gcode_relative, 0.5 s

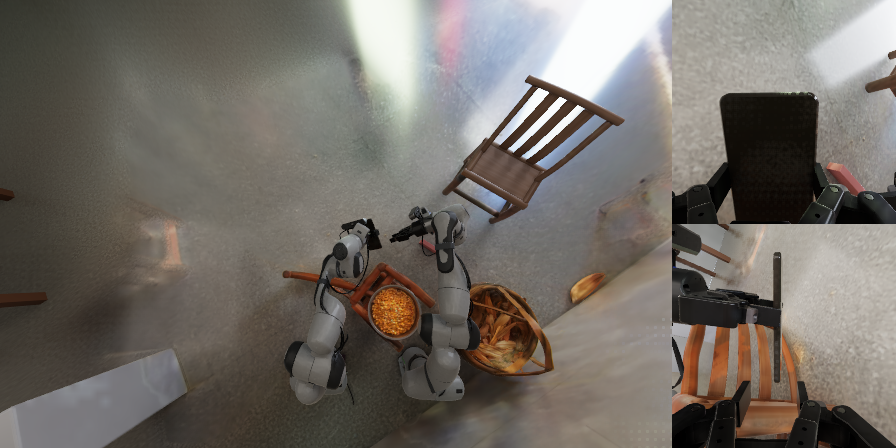R 648 -107 326, -26 81 -53, 51 -35 -79, 46. L 680 10 295, 38 -39 -84, 14 -87 47, 74. Camera 445 82 1601, 21 8 -97, 2 -100 -8

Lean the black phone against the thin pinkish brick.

T1 G91 G1 X0.0 Y0.0 Z0.0 A0.0 B0.0 C0.0 S46.7
T2 G91 G1 X0.4 Y-0.2 Z0.1 A0.0 B0.0 C0.1 S34.4
